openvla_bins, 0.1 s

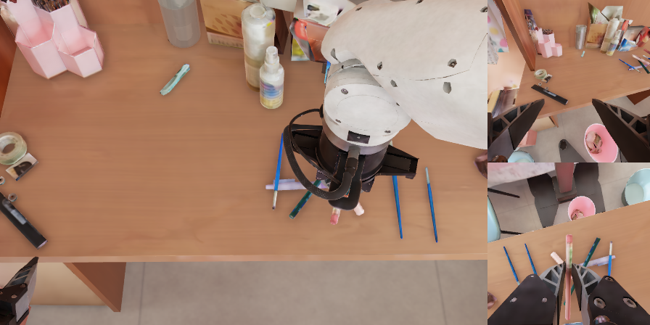R 126 28 716, 4 47 88, -96 -22 17, 8. L -281 111 638, 24 -41 88, 96 22 -15, 80. Camera 703, -4 -47 -88

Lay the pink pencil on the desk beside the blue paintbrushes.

132 128 128 128 126 124 11 128 128 128 128 128 128 255
